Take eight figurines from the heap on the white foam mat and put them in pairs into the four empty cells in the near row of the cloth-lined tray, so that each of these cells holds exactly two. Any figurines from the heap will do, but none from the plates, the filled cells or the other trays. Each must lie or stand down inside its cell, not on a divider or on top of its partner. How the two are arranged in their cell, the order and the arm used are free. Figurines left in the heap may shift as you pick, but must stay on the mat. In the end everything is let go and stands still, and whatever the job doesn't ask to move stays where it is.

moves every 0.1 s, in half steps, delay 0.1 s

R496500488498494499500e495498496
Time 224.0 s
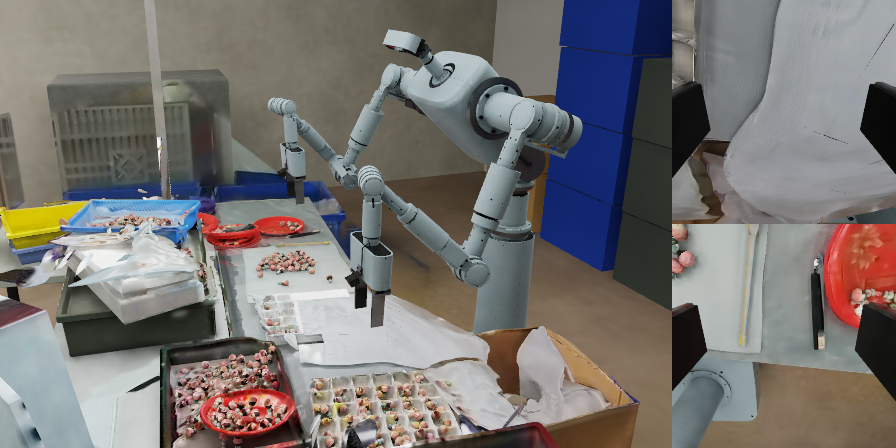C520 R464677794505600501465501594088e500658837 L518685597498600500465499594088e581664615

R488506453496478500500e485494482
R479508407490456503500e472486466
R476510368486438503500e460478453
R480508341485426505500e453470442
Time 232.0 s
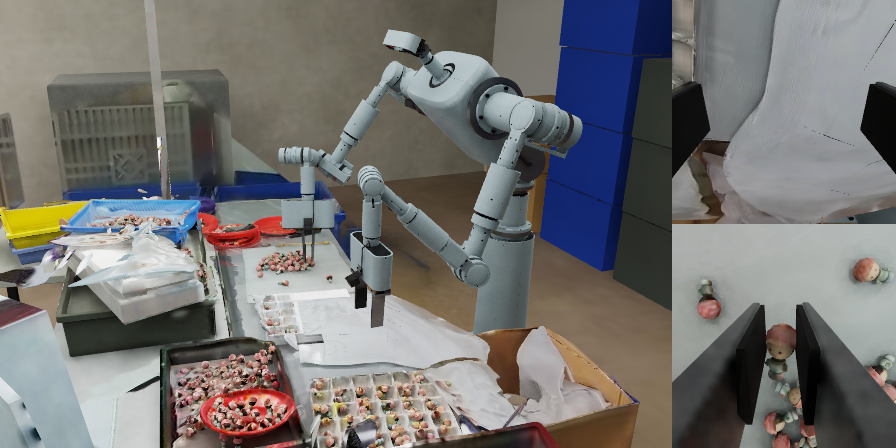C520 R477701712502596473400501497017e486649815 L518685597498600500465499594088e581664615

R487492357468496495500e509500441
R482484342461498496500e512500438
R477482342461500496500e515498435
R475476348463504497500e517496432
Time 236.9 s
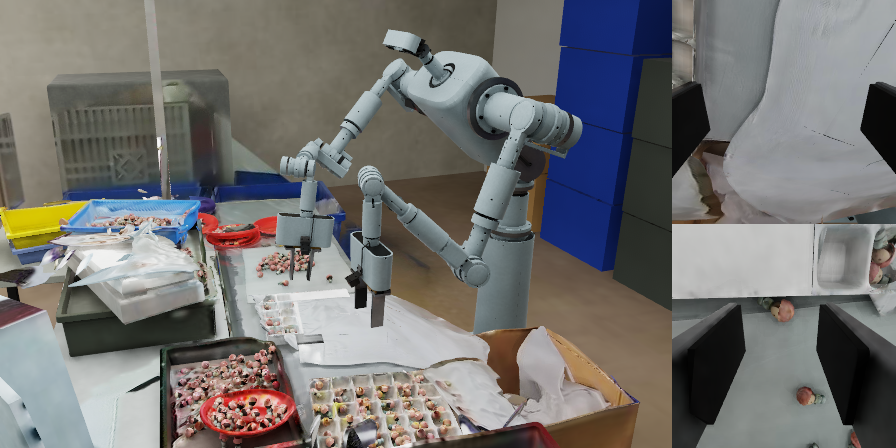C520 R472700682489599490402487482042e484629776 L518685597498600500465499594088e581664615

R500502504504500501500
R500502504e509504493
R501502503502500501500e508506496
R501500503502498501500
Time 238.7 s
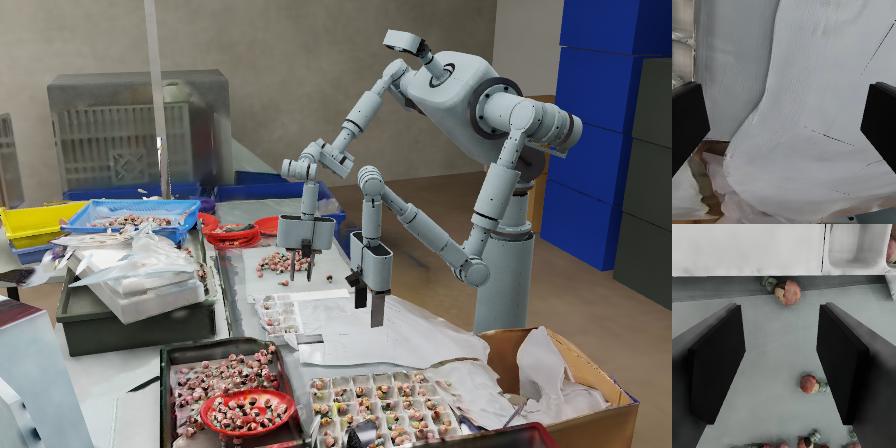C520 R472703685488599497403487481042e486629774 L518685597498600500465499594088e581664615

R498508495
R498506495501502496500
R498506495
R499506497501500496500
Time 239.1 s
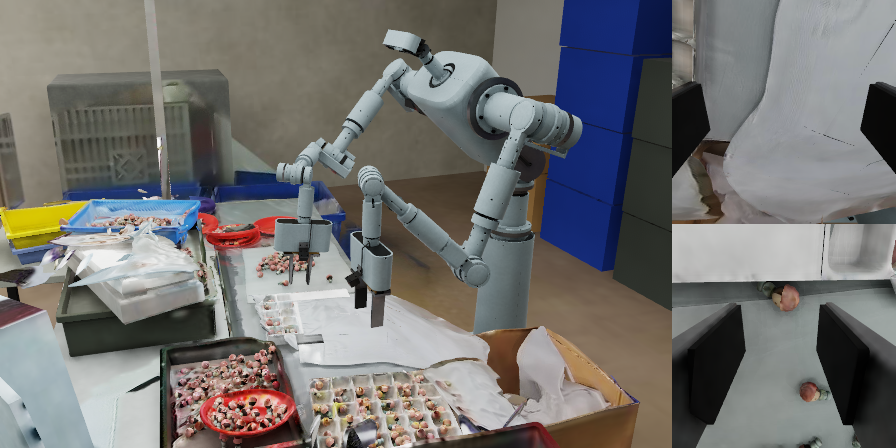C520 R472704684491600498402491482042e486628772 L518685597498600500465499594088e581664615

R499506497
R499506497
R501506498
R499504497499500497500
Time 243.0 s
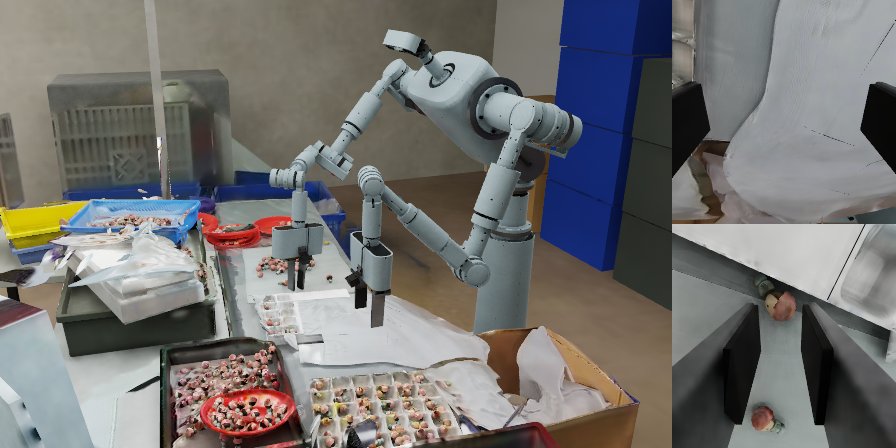C520 R469709684494599489418489444023e485632778 L518685597498600500465499594088e581664615

R498506499
R500506500
R500506500
R500506500
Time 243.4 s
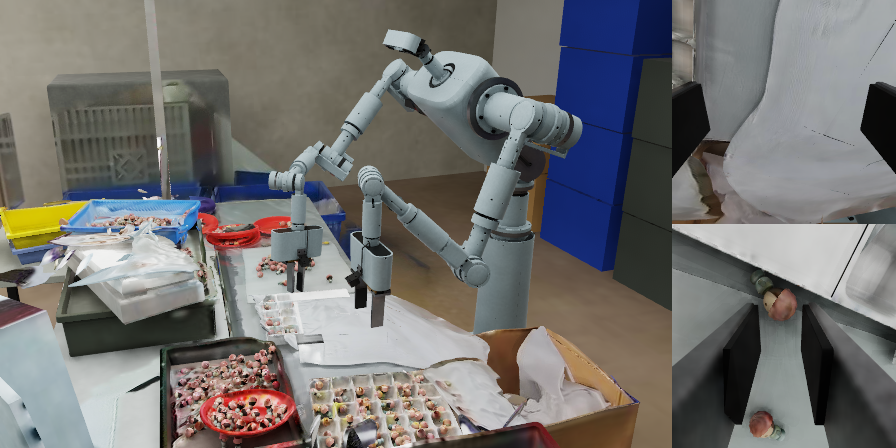C520 R469711684495599489418490444023e485632778 L518685597498600500465499594088e581664615

R500506500
R501506498
hold
R500502500
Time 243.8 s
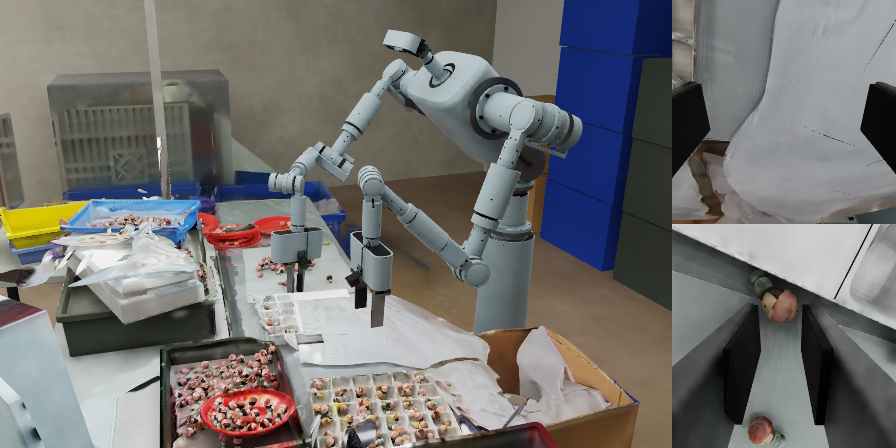C520 R469712684495599489418490444023e485633778 L518685597498600500465499594088e581664615

R500504500
R500504500
R500504500
R500504500
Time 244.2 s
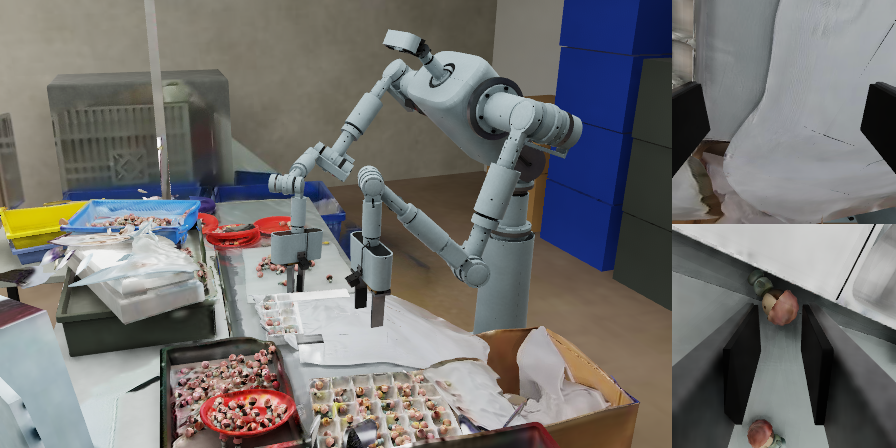C520 R469713684495599489418490444023e486633778 L518685597498600500465499594088e581664615

R500504500
R501504498
R500506500
R500504500
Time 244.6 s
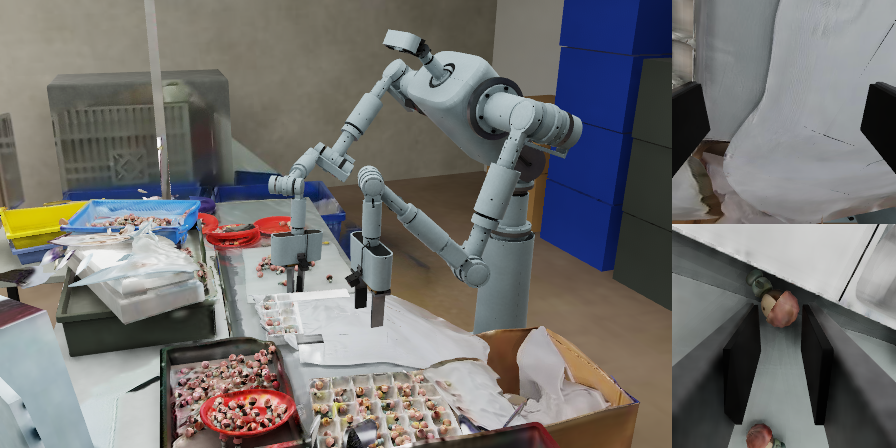C520 R469714684495599489418490444023e486633778 L518685597498600500465499594088e581664615

R500504500
hold
hold
hold
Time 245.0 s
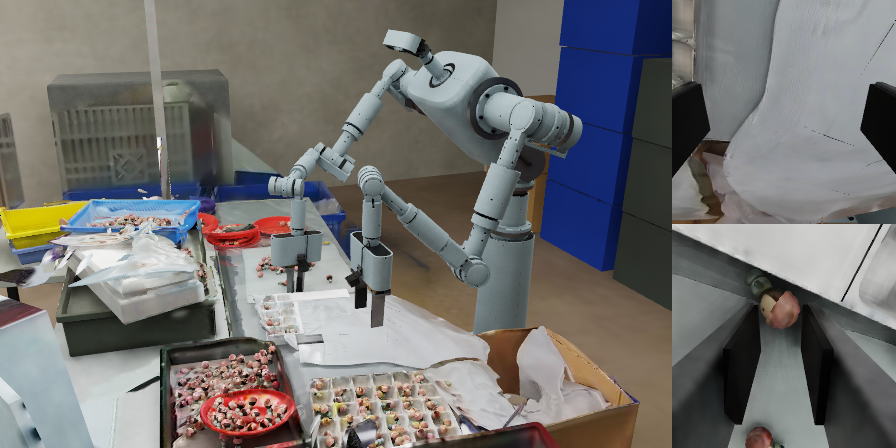C520 R469715684495599489418490444023e486633778 L518685597498600500465499594088e581664615

hold
R503502499
R503502497
R501502496
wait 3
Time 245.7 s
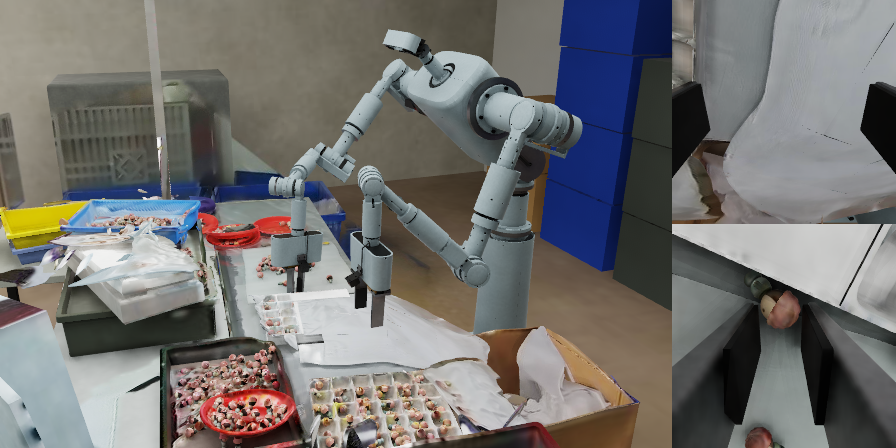C520 R469715683495599489418490444023e486633777 L518685597498600500465499594088e581664615

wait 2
R499500502
R500500504
R500502504
R500502504
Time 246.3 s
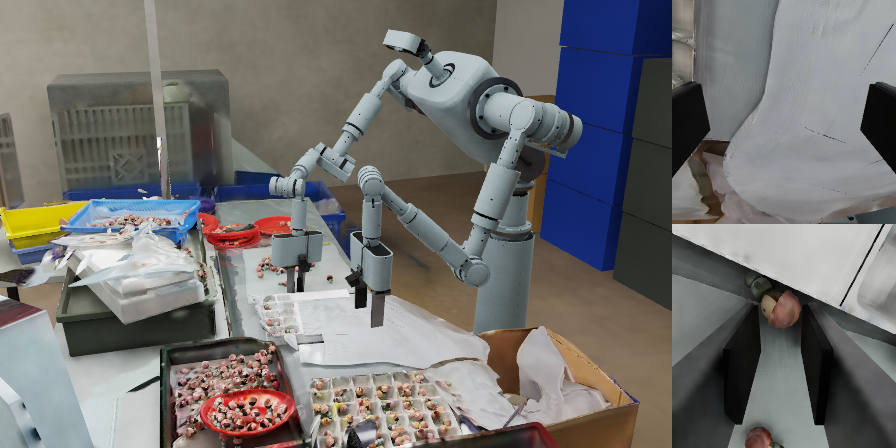C520 R469715683494599489418489444023e486633778 L518685597498600500465499594088e581664615

R499500504
R499498504
R499494502
R500492500
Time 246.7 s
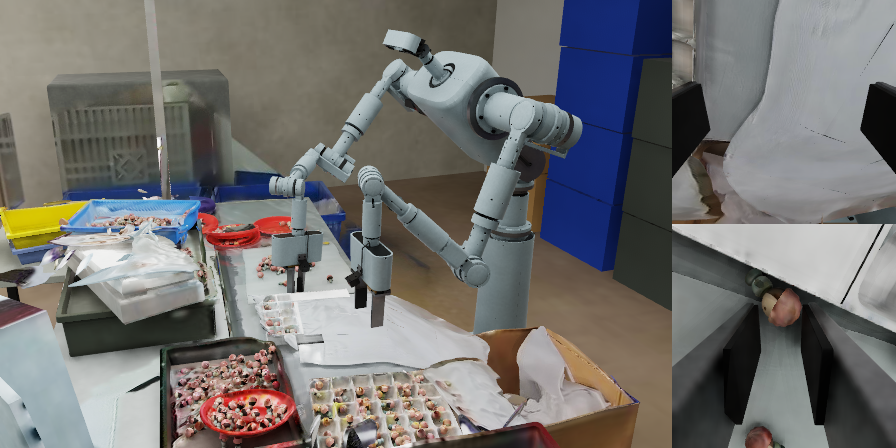C520 R469715684494599489418489444023e486634778 L518685597498600500465499594088e581664615

R500494500
hold
hold
hold
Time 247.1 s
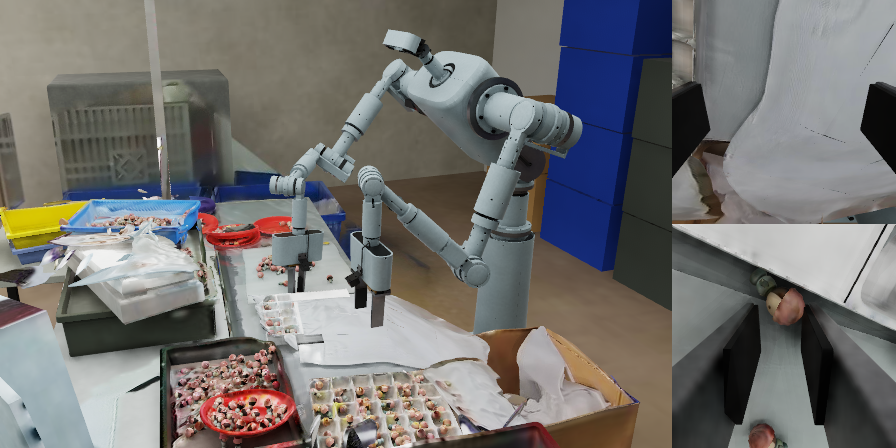C520 R469714684495599489418489444023e486634778 L518685597498600500465499594088e581664615

hold
R501500498500508500500
R500498496498516499500
R501500496498510499500
R501500496
R501500496
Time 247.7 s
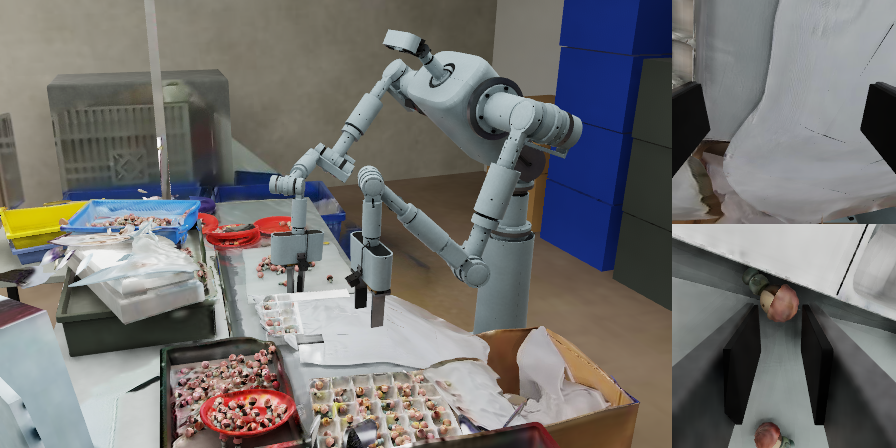C520 R469714684494599489414489450023e486634778 L518685597498600500465499594088e581664615

hold
hold
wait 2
R503498497
R503500497
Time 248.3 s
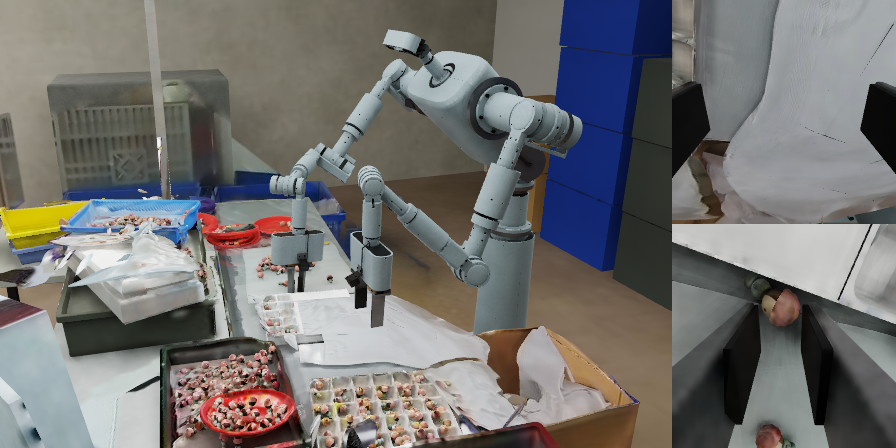C520 R469714683494599489414489450023e486634778 L518685597498600500465499594088e581664615

R501500496
hold
hold
hold
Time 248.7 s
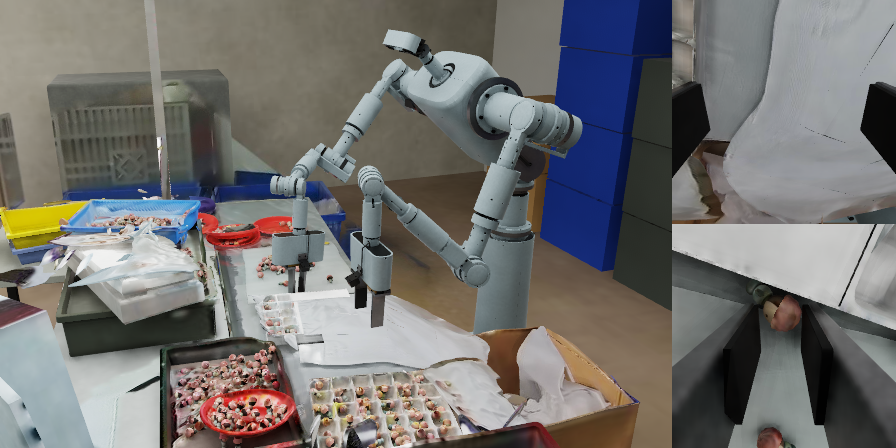C520 R470714683494599489414490450023e487634777 L518685597498600500465499594088e581664615

hold
R500500500500500500495
R500500500500500500495
R502500501500500500495
R500500500500500500495
R500502500502500501495
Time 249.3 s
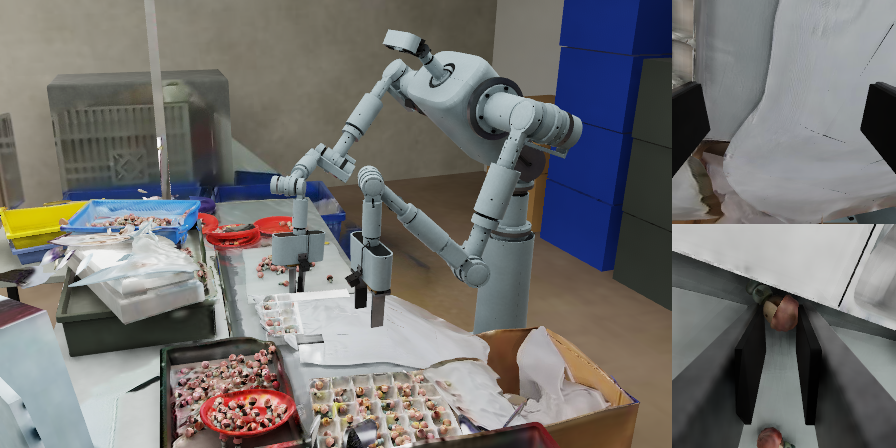C520 R470714683494599489414489450017e487634777 L518685597498600500465499594088e581664615

R500500500500500500495
R500500500500500500495
R498496510500498500507
R498490518
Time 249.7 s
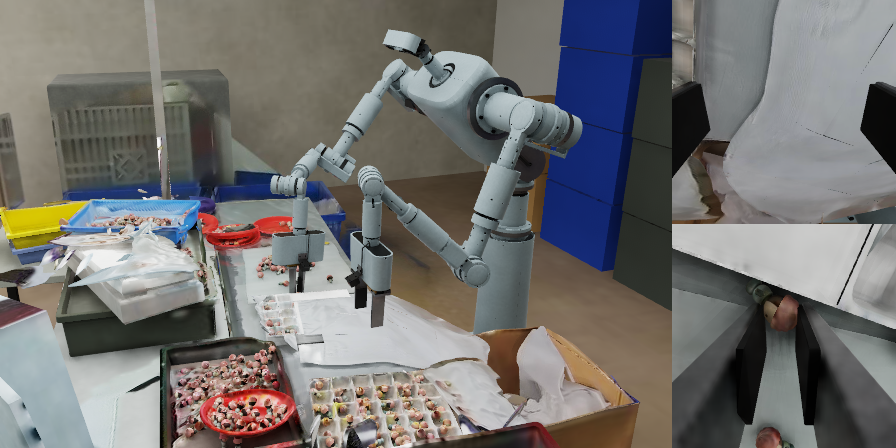C520 R470713683494599489414489450017e486634777 L518685597498600500465499594088e581664615

R494482515
R497478508
R498474506
R499482504
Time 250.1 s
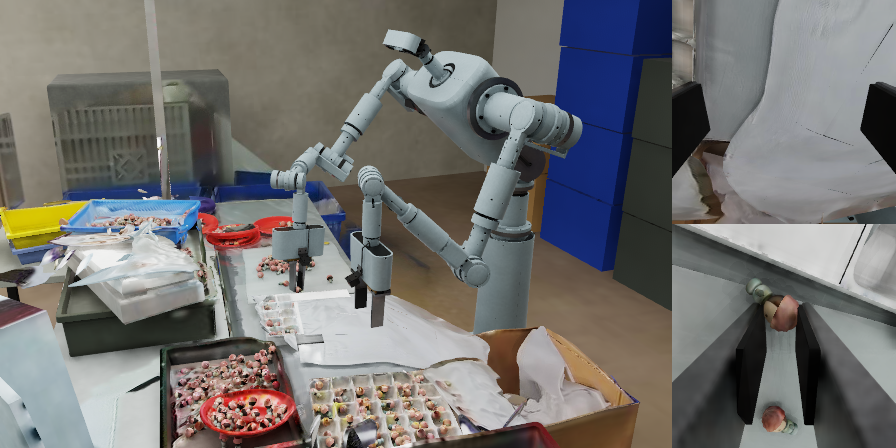C520 R470710685494599489415489449017e485634780 L518685597498600500465499594088e581664615

R496482499
R492476497
R491474495
R491474495
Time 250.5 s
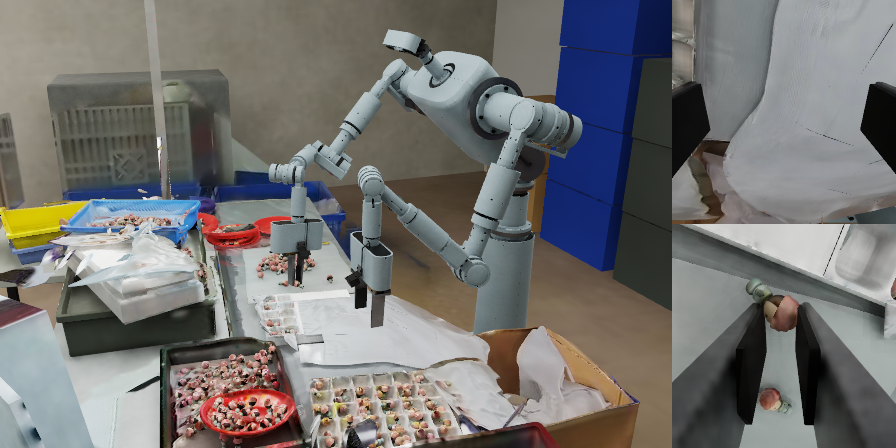C520 R468705686494599489414489449017e483631780 L518685597498600500465499594088e581664615

R491474495
R493478495
R497488497
hold
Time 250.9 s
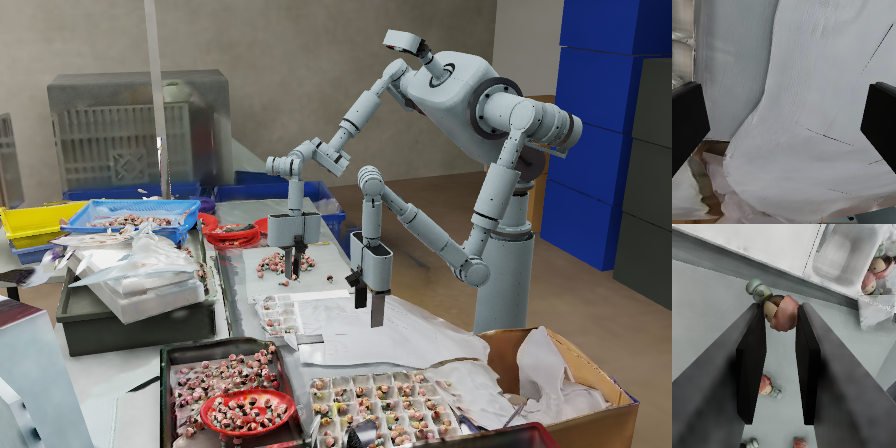C520 R467701685494599489414489450017e482629779 L518685597498600500465499594088e581664615

hold
hold
R494498493498498499500e500494496
R480494480495490496500e495484492
R466488464491480495500e490472486
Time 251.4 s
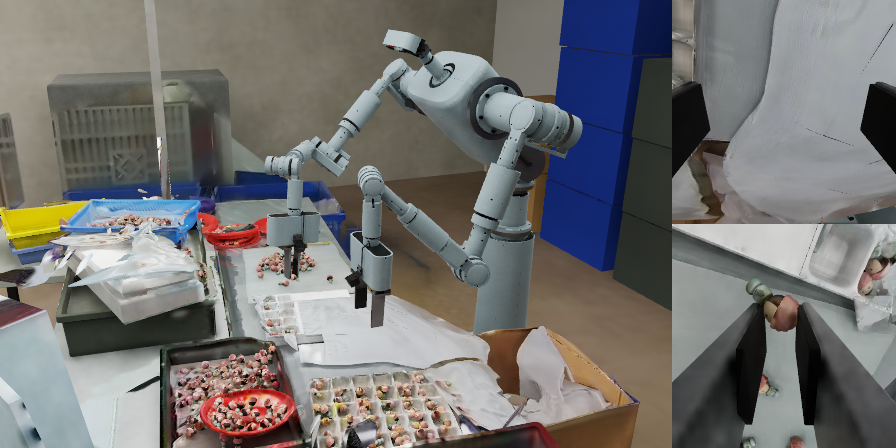C520 R466700684495599488415490448017e482628779 L518685597498600500465499594088e581664615

R458484457487478495500e488468487
R461482462486482497500e489470490
R473486475490490498500e494480493
R488494491e499492497
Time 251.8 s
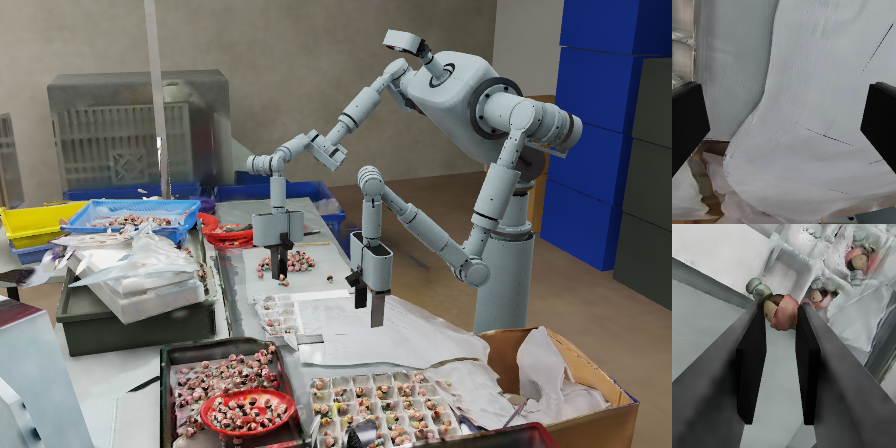C520 R457697675501598478424486436017e480622776 L518685597498600500465499594088e581664615

hold
hold
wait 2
R504520495e500496496
R510558489e500488489
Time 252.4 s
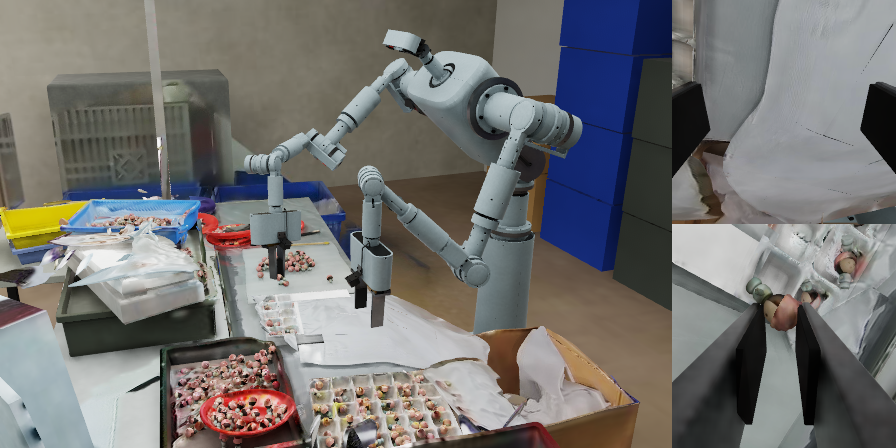C520 R457697674501597477424486437017e480621776 L518685597498600500465499594088e581664615

R507564494e500488489
R501532503e500494494
R501508503
hold
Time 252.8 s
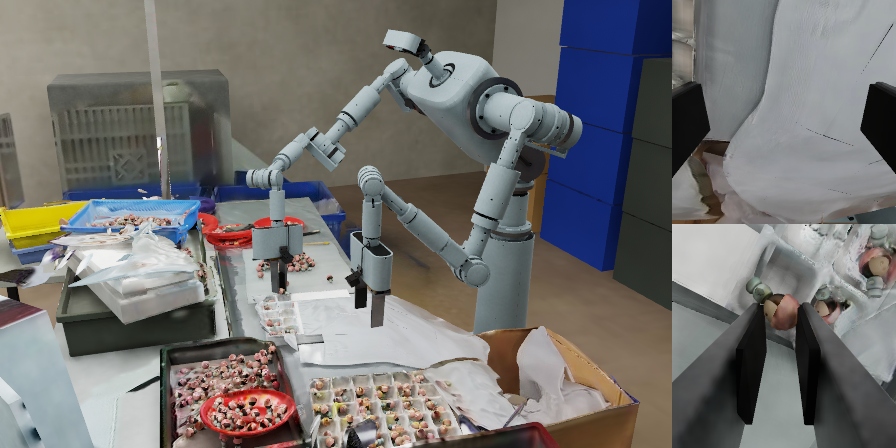C520 R458706673501597478424486437017e480620775 L518685597498600500465499594088e581664615

hold
hold
R500498500500500500514
R500500500500500500506
hold
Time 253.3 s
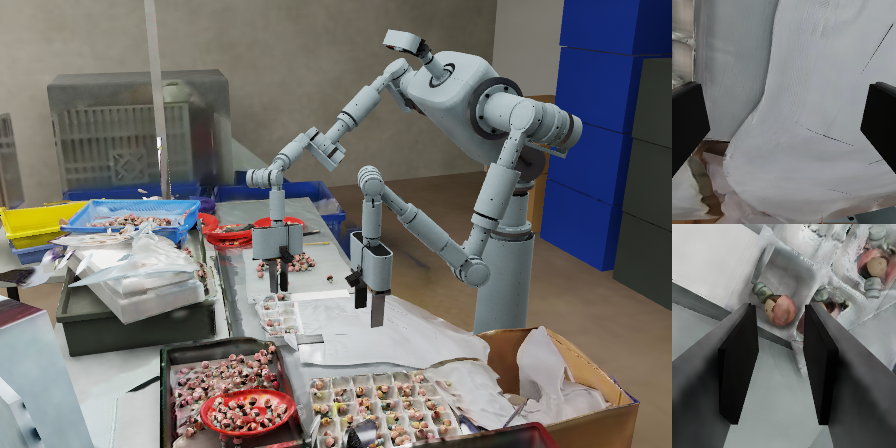C520 R458706673501597477424486437025e480620775 L518685597498600500465499594088e581664615

hold
hold
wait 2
R500488500
R499476502
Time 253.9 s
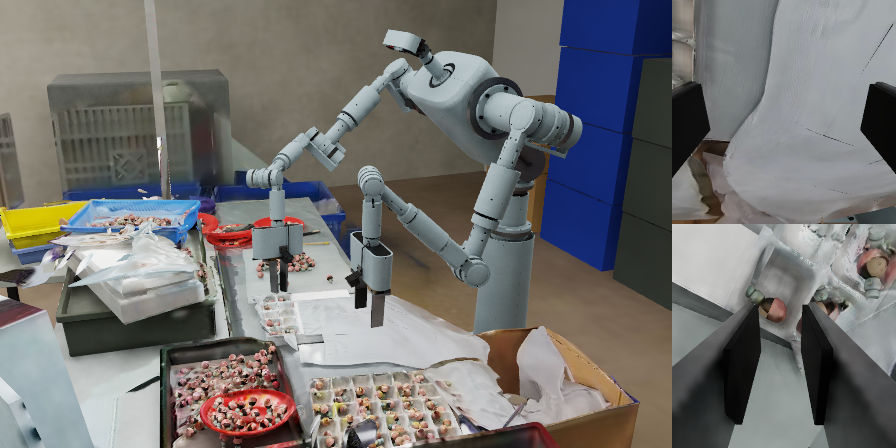C520 R458706673501597477424486436023e479620775 L518685597498600500465499594088e581664615

R499472502
R497484501e513522499
R495486507e514530503
R500482511
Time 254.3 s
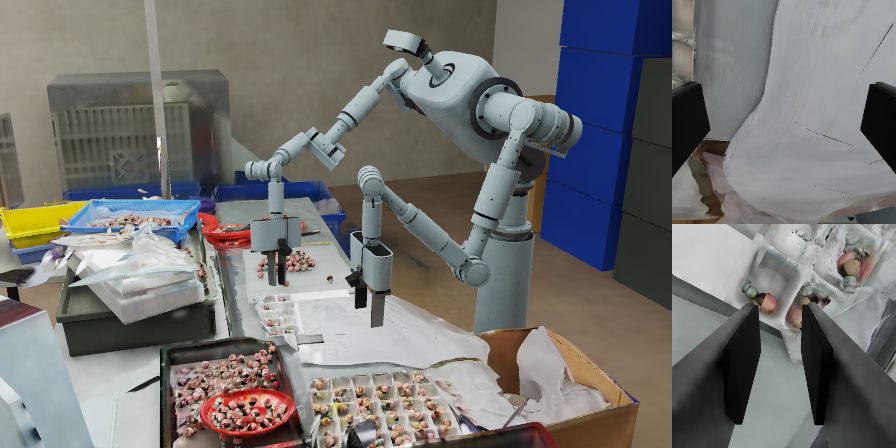C520 R458701674501597477424486436023e479620776 L518685597498600500465499594088e581664615

R494480515
R494480517
R494478517
R495482513e501512509
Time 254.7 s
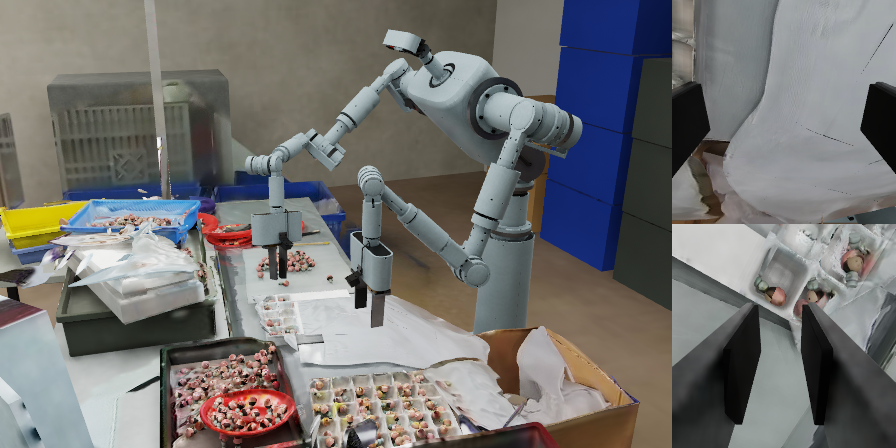C520 R458697676501597477425486436023e479622778 L518685597498600500465499594088e581664615

R495492507e506514502
hold
hold
hold
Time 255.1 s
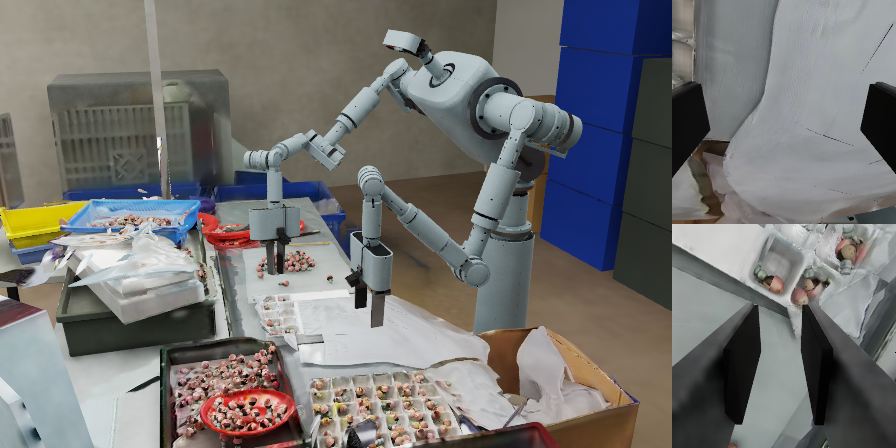C520 R456695678501597477424485437023e479623780 L518685597498600500465499594088e581664615

R502502507502494501500e499500502
R506506525507482505500e497502508
R509514546512468509500e494506517
R511520562516458508500e493510525
R513520573517452506500e491512529
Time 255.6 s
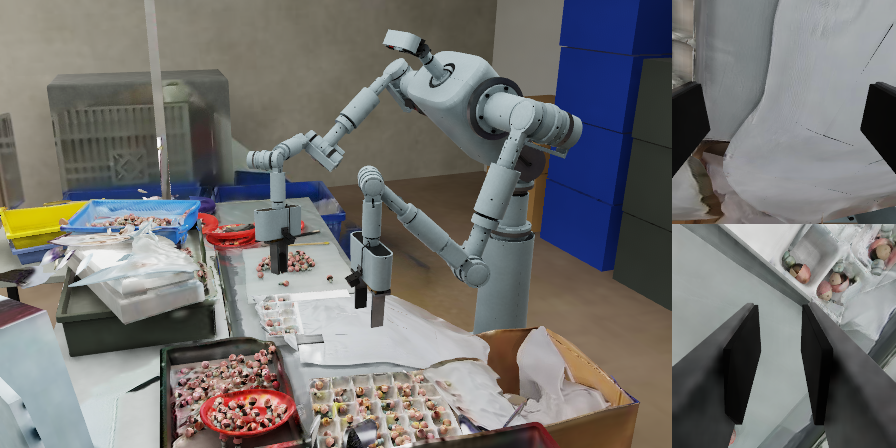C520 R458696685501599483438487422023e478624782 L518685597498600500465499594088e581664615

R513518575517450506500e490512533
R512518571518454504500e492510527
R512514555514464503500e494506521
R506508534508480501500e496504516
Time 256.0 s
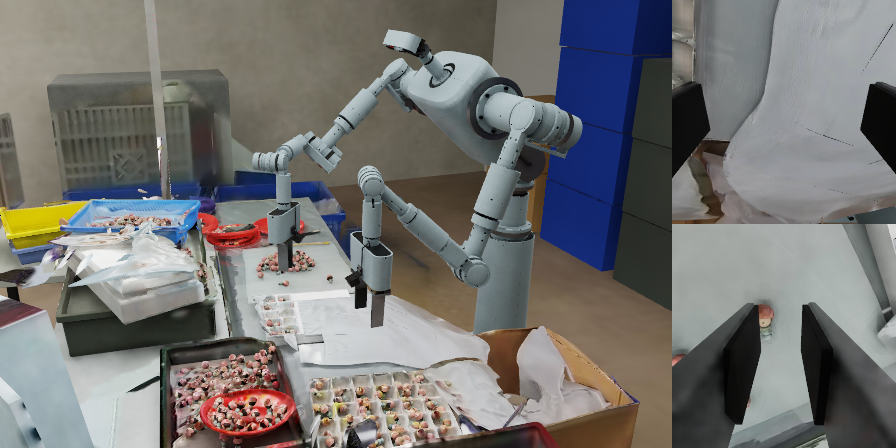C520 R462700700500600497470497405023e476626787 L518685597498600500465499594088e581664615

R501502513502492501500e500502506
hold
hold
hold
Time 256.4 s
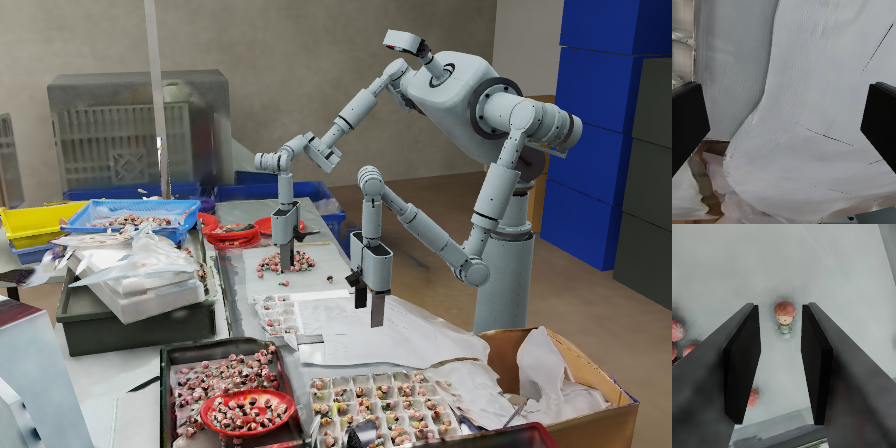C520 R462701703500600499476499403023e476628789 L518685597498600500465499594088e581664615

hold
R499528497e508510495
R500578494500496500500e523530489
R503588499e526534488
R506544502e514516492
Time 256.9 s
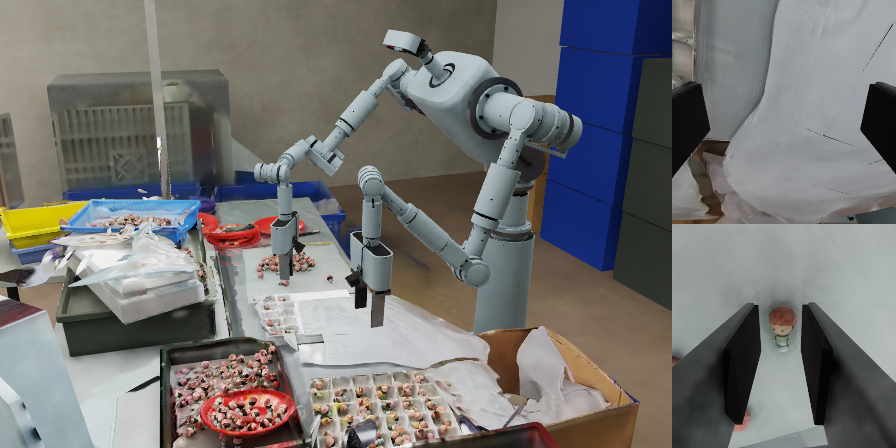C520 R462711703500600499478499402023e478630789 L518685597498600500465499594088e581664615

R504508501
hold
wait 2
R501500498500498500495
R500500500500498500495
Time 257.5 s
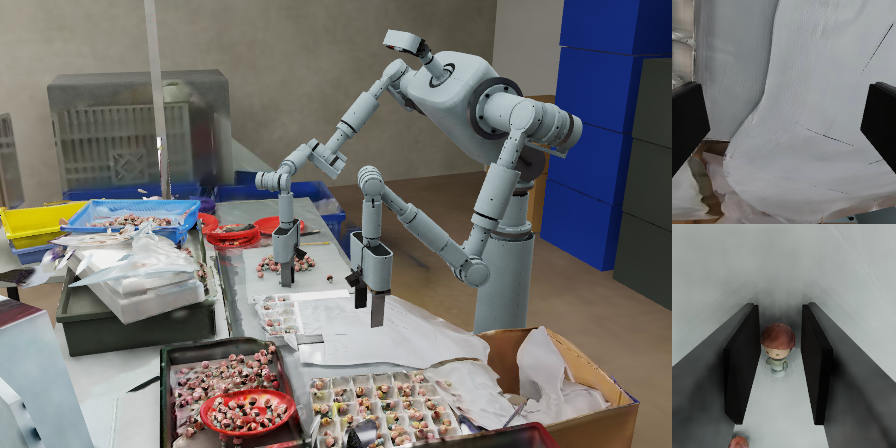C520 R462715703500600500478499402022e480632788 L518685597498600500465499594088e581664615

R500500500500500500495
R500500500500500500495
R500500500500500500495
R500500500500500500495
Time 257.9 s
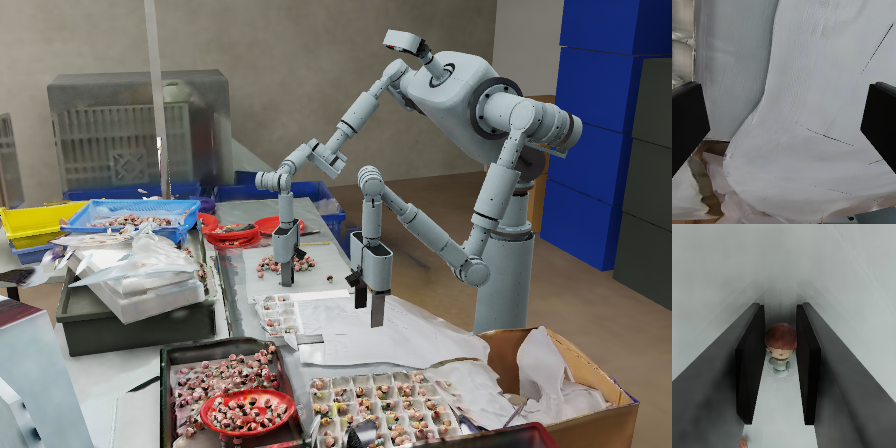C520 R462715703500600499479499402017e480632788 L518685597498600500465499594088e581664615

R500500500500500500495
R500488500500500500507
R501476498
R499472497e509508493
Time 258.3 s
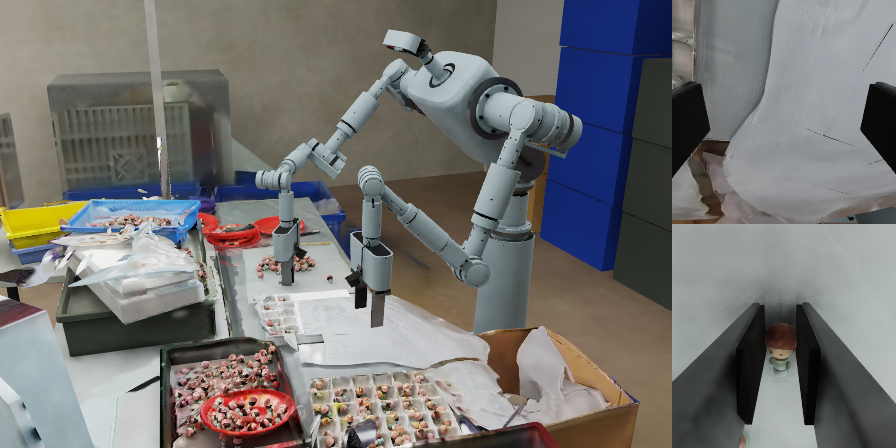C520 R462713702500600499479499402017e480632788 L518685597498600500465499594088e581664615

R499472497e512512492
R504486495
R503486491
R502478488
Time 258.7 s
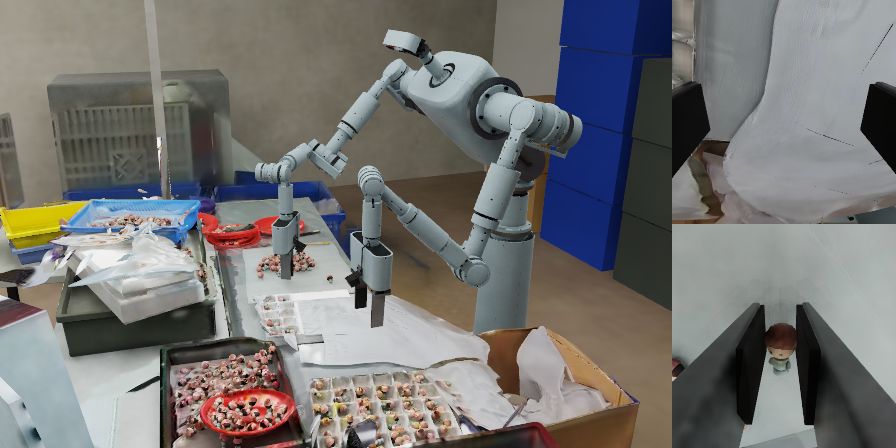C520 R462708702500600499479499402017e480632787 L518685597498600500465499594088e581664615

R503476486
R501476485
R501476485
R501476485
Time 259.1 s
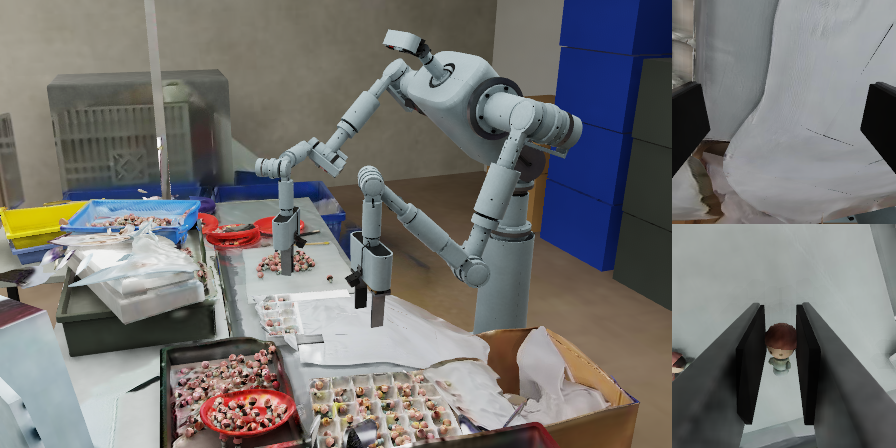C520 R463704699500600499479499402017e480630785 L518685597498600500465499594088e581664615

R501476485
R501476485
R501486492
R501496496
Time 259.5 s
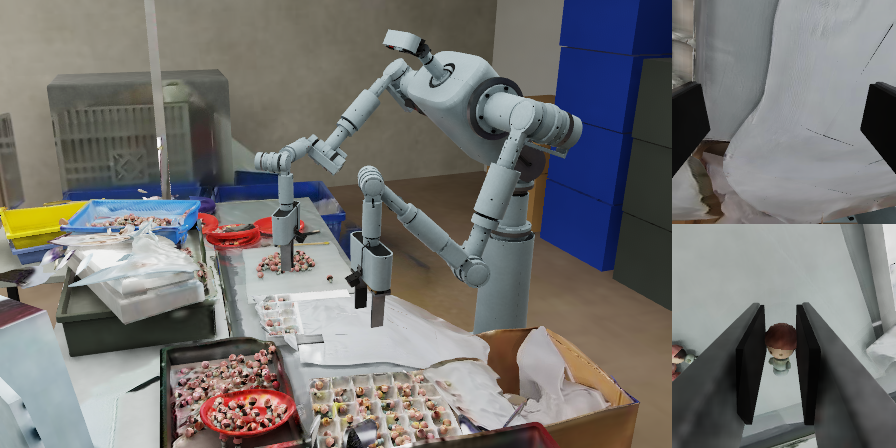C520 R463699697499600499479499402017e480628782 L518685597498600500465499594088e581664615

hold
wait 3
R500502494498504499500e501500496
R504506478492512497500e504504495
R510512455485522494500e508510495
